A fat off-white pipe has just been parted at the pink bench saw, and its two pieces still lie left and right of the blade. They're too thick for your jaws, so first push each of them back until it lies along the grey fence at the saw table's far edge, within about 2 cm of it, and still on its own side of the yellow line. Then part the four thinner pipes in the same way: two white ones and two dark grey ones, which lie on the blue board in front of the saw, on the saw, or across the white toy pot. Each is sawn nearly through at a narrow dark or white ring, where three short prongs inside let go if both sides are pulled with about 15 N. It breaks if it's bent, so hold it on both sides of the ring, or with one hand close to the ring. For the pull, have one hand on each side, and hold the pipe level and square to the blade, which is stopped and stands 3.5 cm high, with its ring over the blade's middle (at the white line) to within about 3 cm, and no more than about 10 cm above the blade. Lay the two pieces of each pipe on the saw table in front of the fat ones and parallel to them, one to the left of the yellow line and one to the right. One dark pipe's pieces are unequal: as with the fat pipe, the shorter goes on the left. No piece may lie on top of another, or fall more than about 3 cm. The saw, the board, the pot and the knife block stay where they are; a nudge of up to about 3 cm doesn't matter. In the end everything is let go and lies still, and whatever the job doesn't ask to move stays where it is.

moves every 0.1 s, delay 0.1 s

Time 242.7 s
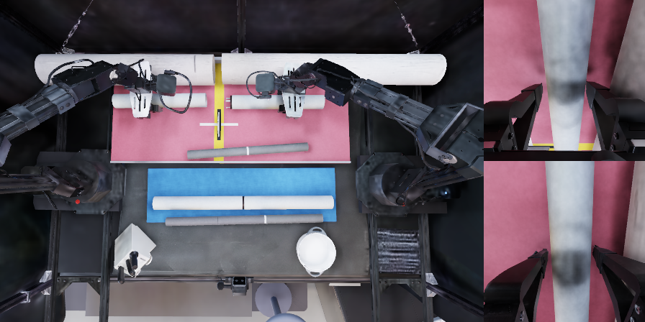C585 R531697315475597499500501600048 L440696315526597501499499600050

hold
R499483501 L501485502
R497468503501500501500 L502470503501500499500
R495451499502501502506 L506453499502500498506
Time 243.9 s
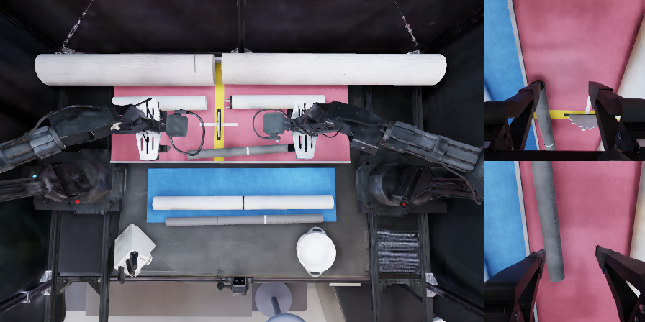C585 R535684283475597499500501600054 L451683282526597500497501600055

R505509428 L533505428
R505508428 L532506428
R505509428 L533504427
R504519433501498499500 L531511432501502498500
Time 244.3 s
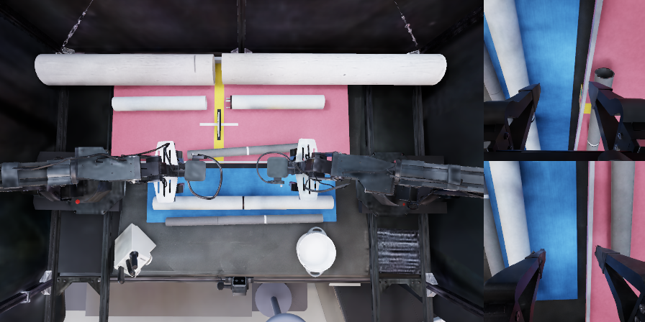C585 R537686257475597499501501600054 L461687256525597500497501600055

R505530437501498498500 L529519436501502498500
R502536460 L520525458
R499535479501498500500 L512528478500502498500
R497524494 L508517493
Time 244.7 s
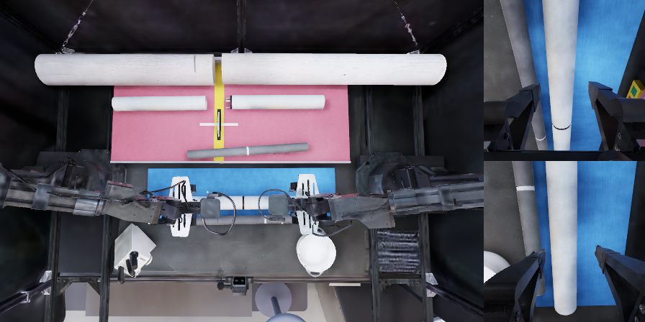C585 R538694239476597499500501600054 L468695237525597500499501600055

R499513497 L503508497
R500507497 L501502498
R501506497 L501500498
R500505497
